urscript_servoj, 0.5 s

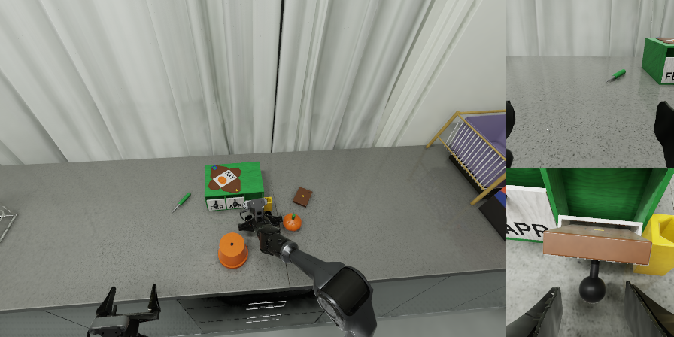R joints 33 103 -67 -64 21 82, 437 -71 41, 76 14 -64, 17 -99 -1, 43. L joints 0 -1 3 -5 2 3, 188 291 103, 100 2 1, 2 -100 -6, 100. Camera -50 -27 854, 66 -4 -75, -7 -100 0
servoj([0.5815, 1.8055, -1.1616, -1.1128, 0.3652, 1.4296]) # right
rq_move(144) # right
servoj([0.0077, -0.0222, 0.0567, -0.0853, 0.0432, 0.0457]) # left
rq_move(0) # left

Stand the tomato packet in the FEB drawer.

servoj([0.6780, 1.7039, -1.2369, -1.0151, 0.6157, 1.4092]) # right
rq_move(141) # right
